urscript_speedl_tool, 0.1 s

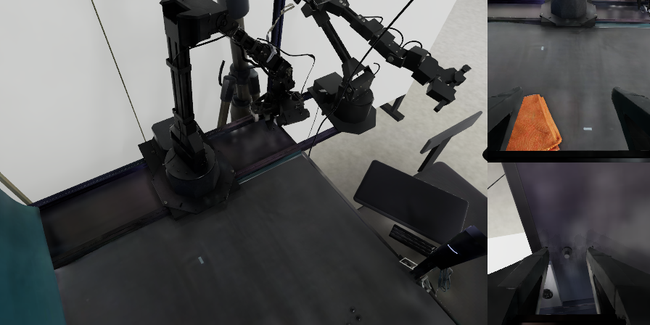R 94 689 664, 0 100 0, -94 0 -34, 27. L 198 437 -97, -49 20 85, 86 -2 51, 66. Camera 712, 0 80 60, 100 0 0

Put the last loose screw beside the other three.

speedl(in_tool([0.001, 0.004, 0.024, 0.00, 0.00, 0.00]), a=5) # right
rq_move(152) # right
speedl(in_tool([0.000, 0.000, 0.000, 0.00, 0.00, 0.00]), a=5) # left
rq_move(0) # left
